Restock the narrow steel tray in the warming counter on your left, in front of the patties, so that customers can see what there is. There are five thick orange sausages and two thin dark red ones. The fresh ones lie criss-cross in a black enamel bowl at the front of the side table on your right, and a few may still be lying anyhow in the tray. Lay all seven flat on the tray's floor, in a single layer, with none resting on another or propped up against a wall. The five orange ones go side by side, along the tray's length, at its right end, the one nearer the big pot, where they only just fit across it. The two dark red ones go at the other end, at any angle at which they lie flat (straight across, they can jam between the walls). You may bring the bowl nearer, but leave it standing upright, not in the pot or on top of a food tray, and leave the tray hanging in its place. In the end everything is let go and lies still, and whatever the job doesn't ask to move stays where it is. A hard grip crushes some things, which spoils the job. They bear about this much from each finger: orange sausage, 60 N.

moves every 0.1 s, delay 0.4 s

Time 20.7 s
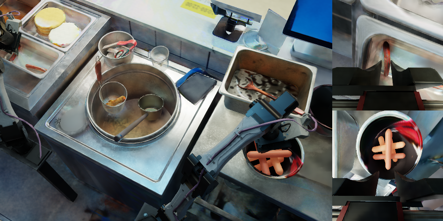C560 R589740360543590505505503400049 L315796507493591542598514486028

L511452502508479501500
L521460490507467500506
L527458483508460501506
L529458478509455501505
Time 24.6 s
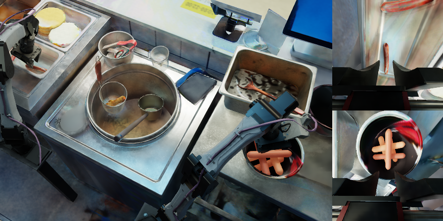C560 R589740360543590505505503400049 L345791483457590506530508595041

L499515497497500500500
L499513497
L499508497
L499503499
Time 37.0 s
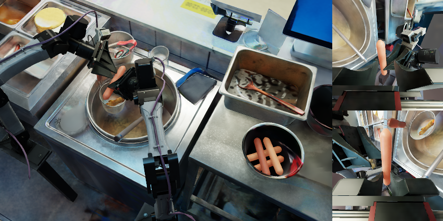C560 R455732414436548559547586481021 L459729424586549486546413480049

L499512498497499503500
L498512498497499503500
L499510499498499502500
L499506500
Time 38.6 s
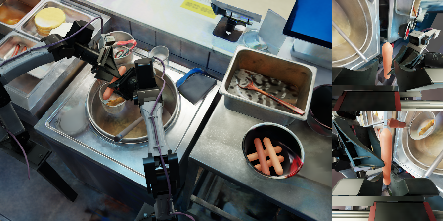C560 R455732414436548559547586481021 L460735423584551485549414483049

L500498500
hold
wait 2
L500500501500500500460
L500500501500500500460
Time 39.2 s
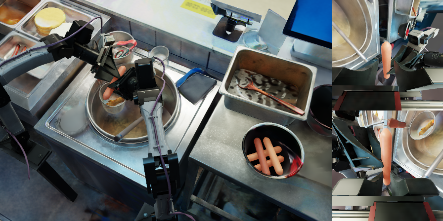C560 R455732414436548559547586481021 L460734423585551485548414483049

L499499501500500500469
R501499500 L499500501500500500481
R501499499500500500522 L499500501500500500482
R501499499500500500522 L498500501500500500482
R516491487500499500519 L481495511
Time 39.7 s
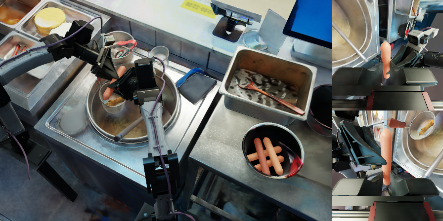C560 R455732414436548559547586481021 L460734423585551485548414483019

R532484475 L463490519
R554485465499496492500 L443486531499492503490
R572490464500494485500 L433480535501486504490
R578497468502491480500 L429478536502482506490
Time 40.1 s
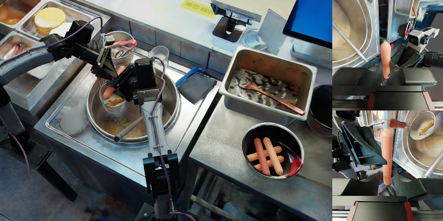C560 R455732413436549559547586481041 L459735423584552484550415484019

R578502471505488477500 L429481537502481507490
R579505473506485476500 L429488541503479510490
R580510476505484475500 L428494543502479511490
R582516479506485475500 L428500546502478513490
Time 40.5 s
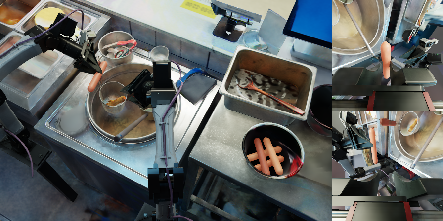C560 R477727401442560555557578475041 L436734433579561493561421500019

R583519479507485474500 L429505548502478514490
R585518476508487470500 L432517551500478515490
R586516475509488468500 L433527554497477517490
R587517472505489467500 L435537555495476517490
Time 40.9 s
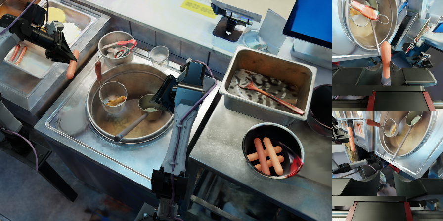C560 R502724390453571553576563484041 L410731445569571511568430521019

R587514467501490467500 L437540555495475517490
R586512466497490467505 L441545555495475517490
R586513466493491469505 L443549556494474517490
R587519467490492471500 L444552555493473517490
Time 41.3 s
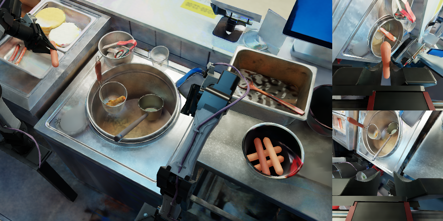C560 R530726382472576558593537496041 L388738461552582525570442541019

R588524466488493473500 L443553555493471517490
R588528465486492477500 L443552555493471517490
R587529464484492481500 L442551554494470517490
R586535465483492485500 L450543546495474514490
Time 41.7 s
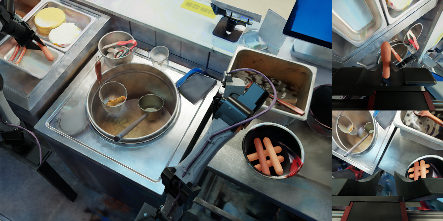C560 R560726370500582558600498502046 L369755480527591531565459563019

R584539466483491487500 L457535536496478512490
R568537471486492491500 L471520523498485508490
R553534475489493494500 L482509515500491506490
R531525484493495498500 L489503510501494503490
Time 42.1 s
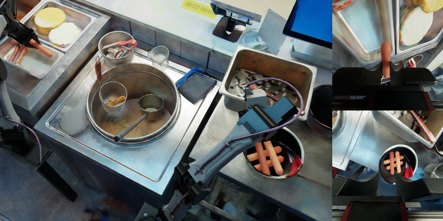C560 R584730361516585550597477508046 L356769493507595529554471579019

R516519490495497500500 L491503509501496502490
R508517495497498503500 L493505507500497502490
R505517496497500504500 L493505507500497502490
R504518495498501505500 L494505505
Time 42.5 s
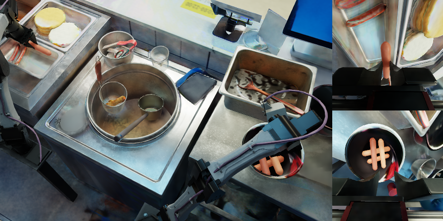C560 R602737353523588542593467517046 L350773497499596528547476585019

R504518495498501505500 L496504503
R504518496498501505500 L497502502
R502516497498501505500
R500512499499501504500
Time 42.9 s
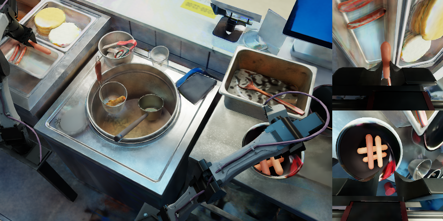C560 R603737353524587542591465520046 L349774499497596528546476586019

R499505499
hold
hold
hold
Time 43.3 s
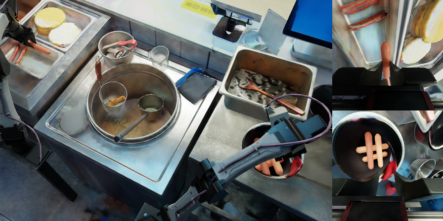C560 R604741352521589540593469520046 L348774499496596528545477586019

hold
R498517500496501505500 L500515499
R497535500492501509500 L499530498
R497549500489502513500 L500542491497499499490
R499554500487502513500 L501541486495499499490
R500545501491501508500 L503532491497499499490
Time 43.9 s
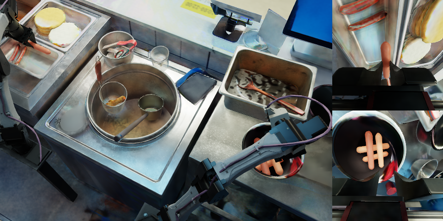C560 R604742352521589540593469520046 L348774501496595531545474585019

R500535503494500503500 L504528493
R501527504 L505528494497500499490
R500522505 L506530494496500499490
R498510505 L506526491495500499490
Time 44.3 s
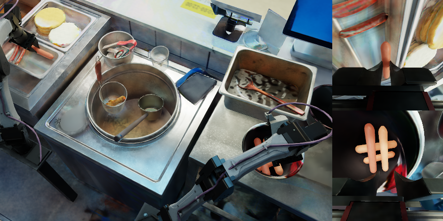C560 R604758350508595530597485519046 L348786501495595531545474586019

R497500505 L506519489494500499490
R497493505 L505512490496501499490
R497493505 L505509491496501500490
R497492505 L505508491496501500490
